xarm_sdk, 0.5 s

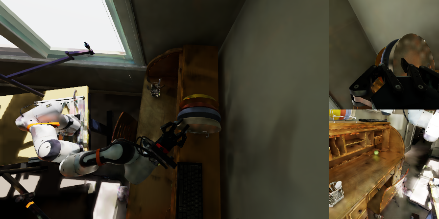R 841 -204 599, 77 62 14, 61 -65 -45, 38. Camera 739 -320 1270, 3 28 -96, 99 -13 0
arm.set_servo_cartesian([840.5, -204.4, 599.1, -72.3, -61.5, -66.5])
arm.set_gripper_position(383)

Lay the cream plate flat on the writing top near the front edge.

arm.set_servo_cartesian([837.3, -204.3, 600.0, -72.7, -61.1, -66.0])
arm.set_gripper_position(0)
